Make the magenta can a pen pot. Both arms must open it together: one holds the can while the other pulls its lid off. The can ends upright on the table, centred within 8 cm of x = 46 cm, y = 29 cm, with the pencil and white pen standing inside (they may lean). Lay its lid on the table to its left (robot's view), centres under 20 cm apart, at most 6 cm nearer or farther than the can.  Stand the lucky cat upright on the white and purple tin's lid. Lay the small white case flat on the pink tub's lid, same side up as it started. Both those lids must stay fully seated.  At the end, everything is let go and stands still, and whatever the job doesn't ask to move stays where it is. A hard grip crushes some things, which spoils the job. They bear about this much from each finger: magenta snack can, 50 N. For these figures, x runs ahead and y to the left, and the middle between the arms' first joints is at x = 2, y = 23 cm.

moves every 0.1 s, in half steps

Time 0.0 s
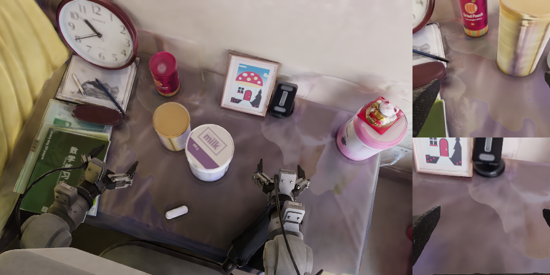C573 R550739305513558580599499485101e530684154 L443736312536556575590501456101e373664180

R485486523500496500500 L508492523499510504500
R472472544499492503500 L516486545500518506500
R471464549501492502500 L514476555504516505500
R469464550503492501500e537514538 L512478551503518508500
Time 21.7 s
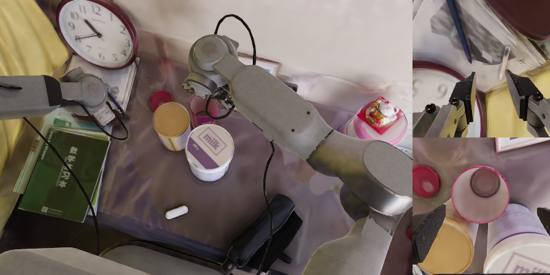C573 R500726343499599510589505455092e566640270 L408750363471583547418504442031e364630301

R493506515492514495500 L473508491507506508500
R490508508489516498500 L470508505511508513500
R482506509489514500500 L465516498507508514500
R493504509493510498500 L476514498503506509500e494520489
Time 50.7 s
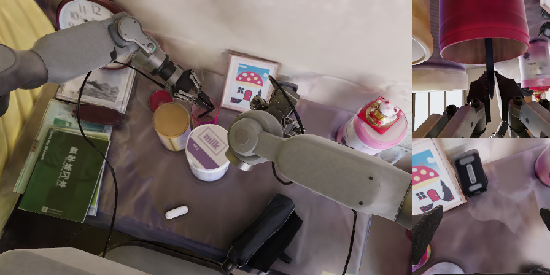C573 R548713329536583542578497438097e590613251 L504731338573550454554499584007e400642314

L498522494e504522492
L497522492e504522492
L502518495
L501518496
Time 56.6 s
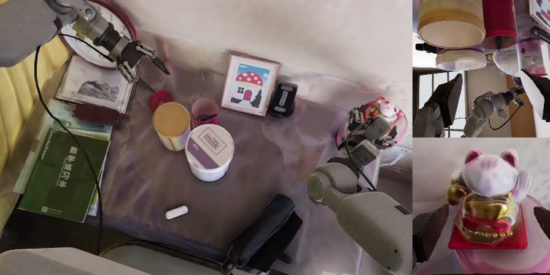C573 R616719332564541565571501429087e601631219 L471715350573550453554499584059e383634311

R506504504500502500460
R498502501500500500460
R496500501500498500460
R498502501498500501460
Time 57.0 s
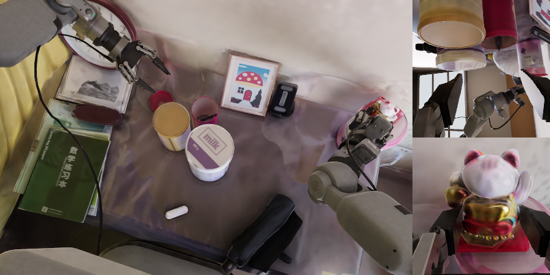C573 R617719332564541565571501429055e601632219 L471715350573550453554499584059e383634311

R500502500498500501460
R500502500500500500460
R497502499500500500460
R497488499
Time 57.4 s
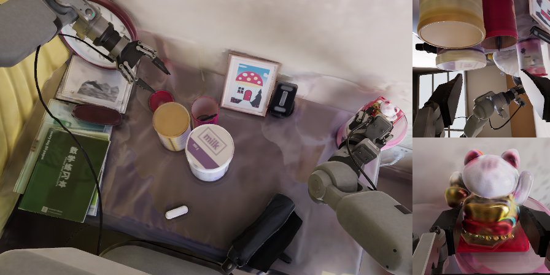C573 R617719332564541565571501429055e601632219 L471715350573550453554499584059e383634311

R498474501
R501464502
R503464503
R501476504e503498484
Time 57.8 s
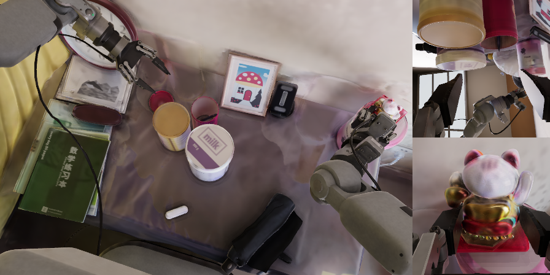C573 R616714332564541565571500429055e602630217 L471715350573550453554499584059e383634311

R501486504e502504489
R501494502
R502496499
R503494501
R503496501
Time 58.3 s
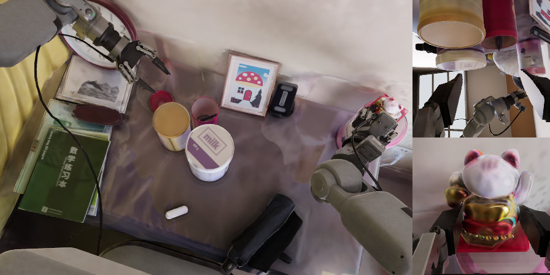C573 R616713332564541565571501429055e602631216 L471715350573550453554499584059e383634311

R501496502
hold
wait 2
R471496496500490500490
R441492490500478500490
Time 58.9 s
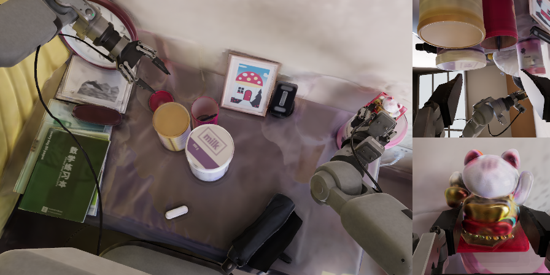C573 R613711332561540568574501433055e602630214 L471715350573550453554499584059e383634311

R437498485499478503490
R437498485497480503490
R429494486498476501490
R424492485498474501490
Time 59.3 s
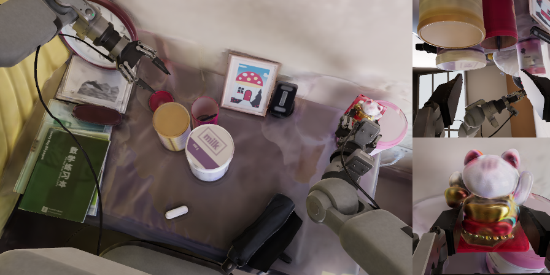C573 R599710329549541577584501446055e603627208 L471715350573550453554499584059e383634311

R425496482496476501490e502496465
R426494484498476501490e502498465
R424494485499476503490
R426496484498476501490
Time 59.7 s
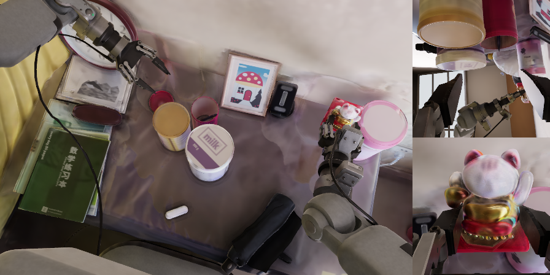C573 R585708327535542584592501462055e604626202 L471715350573550453554499584059e383634311

R426496484498474501490
R427500482498474501490
R429498481498476501490
R425500481498476501490
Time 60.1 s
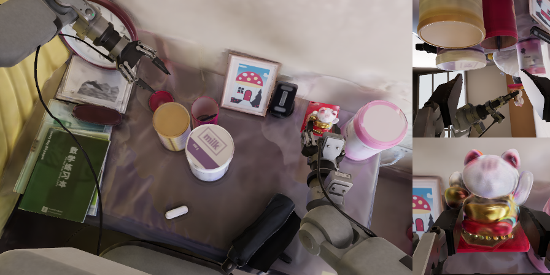C573 R570707324519542589598500479055e604624198 L471715350573550453554499584059e383634311

R425498482498476501490
R427500482496474501490
R427500482498474501490e499500481
R432498484500476500490e498504484
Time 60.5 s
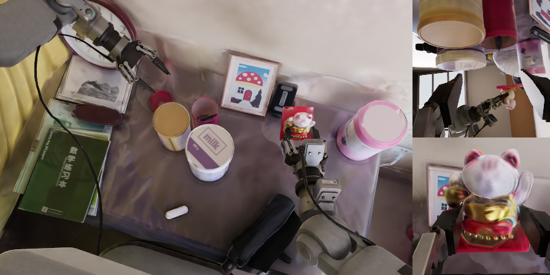C573 R554706321502543590600500498055e604623195 L471715350573550453554499584059e383634311

R430502483499476503490
R430502483499476503490
R431502485498476501490
R429506481498476501490
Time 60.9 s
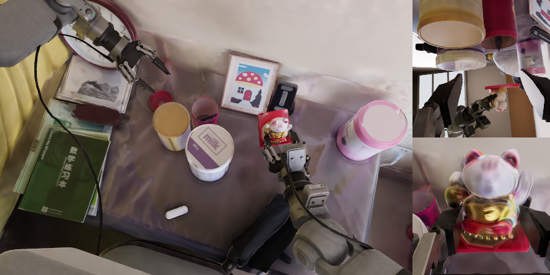C573 R540706318486543589599501516055e604624195 L471715350573550453554499584059e383634311

R426506484500476500490
R428508484500476500490
R427512482501474502490
R427518482501474502490
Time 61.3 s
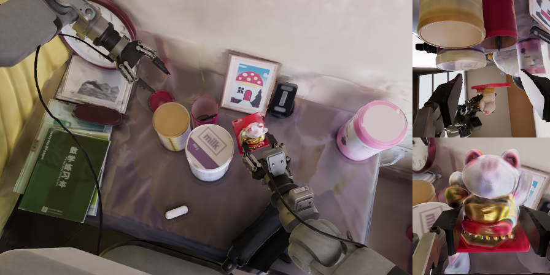C573 R525707315469542585594501533055e604625197 L471715350573550453554499584059e383634311

R432520484498476501490
R434520484498476501490
R434520484501476502490e495526517
R439518486501478502490e495528515
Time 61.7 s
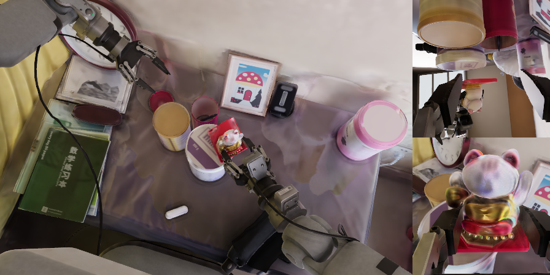C573 R511711311454542579587502550055e603629201 L471715350573550453554499584059e383634311

R465514492500488500490
R473514495500490500490
R470520494500488500490
R470520494500490500490
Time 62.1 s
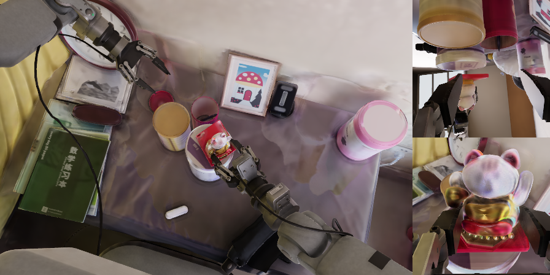C573 R505713310448541575582501557055e603632204 L471715350573550453554499584059e383634311

R478518493500492500490
R483512494
R490514495
R492516496
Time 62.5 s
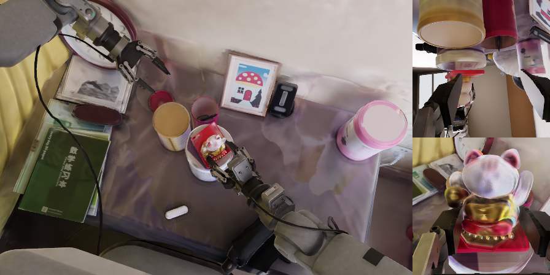C573 R502715310446541574581501559055e602634206 L471715350573550453554499584059e383634311

R494520496498498501490
R494518496
R492518496
R495514498
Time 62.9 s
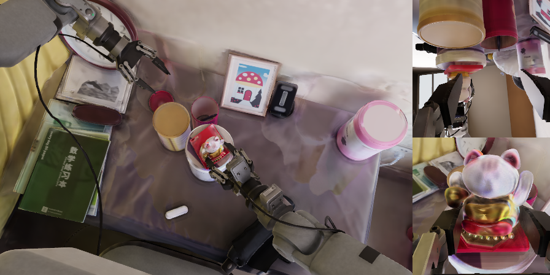C573 R502718309446541573580501559055e602635207 L471715350573550453554499584059e383634311

R497508497500498500529
R497504497500498500529
R497504497498498501525
R497504497498498501508
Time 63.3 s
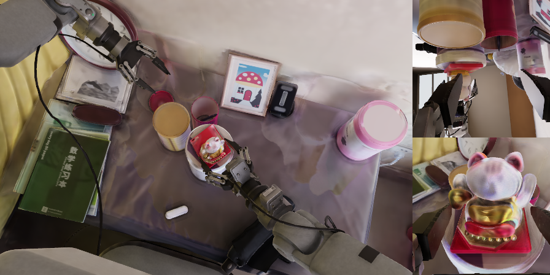C573 R501719309445541573580501560082e602635207 L471715350573550453554499584059e383634311

R500504500
R499504498
hold
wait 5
R515488482
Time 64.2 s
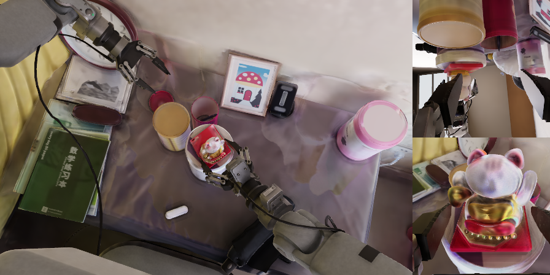C573 R502719308444541572580501561082e602635206 L471715350573550453554499584059e383634311

R527474463
R526482442499494496494
R511494430498486494494
R508500442498488494495
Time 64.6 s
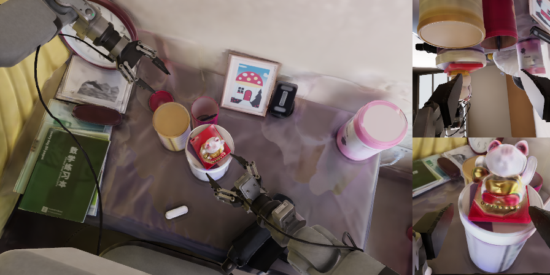C573 R506717297441544568576500565077e603628197 L471715350573550453554499584059e383634311

R496516448497484491486
R482530445496478489487
R483532449496478489491
R486536450496478489487
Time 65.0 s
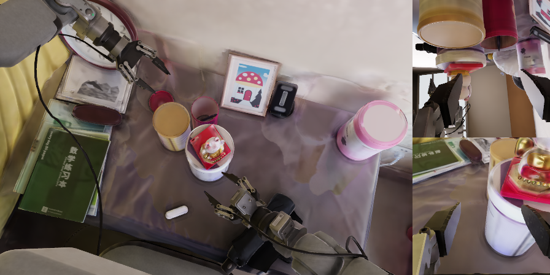C573 R502722286435550557565497576063e603627195 L471715350573550453554499584059e383634311

R483538447497476486489
R483534453496480489492
R479534459496476489490e498514505
R473540456495468487492e497522516
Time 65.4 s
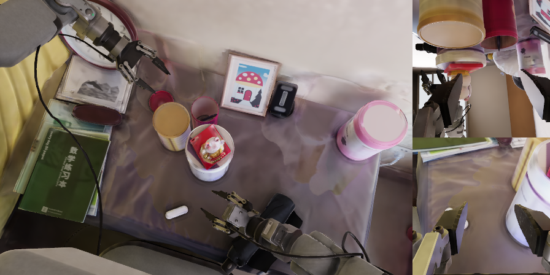C573 R498730275431558543549494587050e603628198 L471715350573550453554499584059e383634311

R471540466496466484490
R471538474496466484494
R470532488497464486494
R470534494497464486500
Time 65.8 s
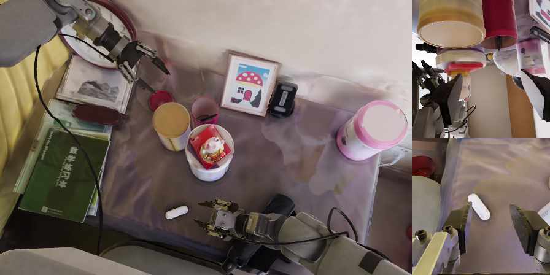C573 R491738269429567522524494597041e602634207 L471715350573550453554499584059e383634311

R471532502499466485500
R470532507499466485500
R470530511497464486500
R469530515497464486500
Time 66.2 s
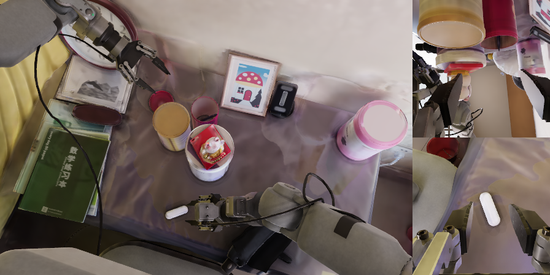C573 R484745269433574501497495600040e597640224 L471715350573550453554499584059e383634311

R473530518499464485500e463532584
R472530517500464487500e456532582
R475536518499474492500
R483540512499482492500
